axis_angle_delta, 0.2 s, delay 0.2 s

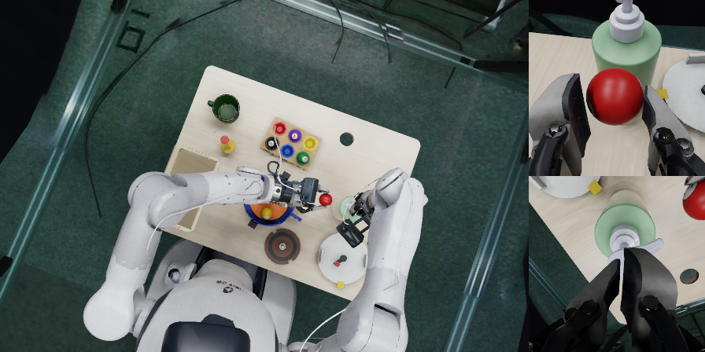R 426 -260 289, -23 13 -97, 50 87 -1, 0. L 430 -170 210, 17 -95 -26, -98 -18 0, 40. Camera 334 -13 1535, 8 3 -100, 34 -94 0

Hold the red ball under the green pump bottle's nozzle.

right position: 0.0 0.0 -0.4
left position: 0.2 -2.0 -0.1; rotation: -0.82 0.05 0.58 0.1; gripper: 0.0
